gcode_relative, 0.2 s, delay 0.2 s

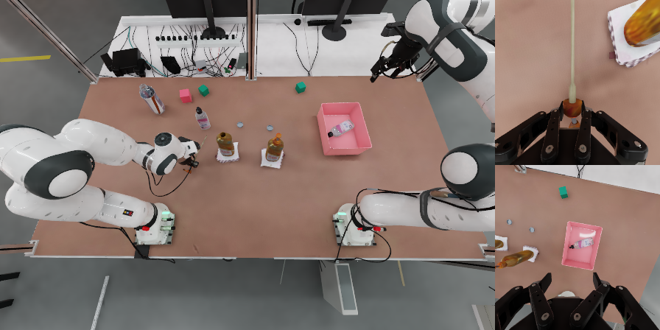R 503 -523 460, -4 1 -100, 21 -98 -2, 89. L 290 356 42, 7 -4 -100, -37 -93 1, 38. Camera -96 14 1051, 36 1 -93, 0 -100 -1

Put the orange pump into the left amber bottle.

T1 G91 G1 X-5.0 Y17.8 Z-3.7 A0.0 B0.1 C4.8 S88.8
T2 G91 G1 X-1.2 Y-9.0 Z-7.9 A0.0 B0.6 C4.5 S0.0
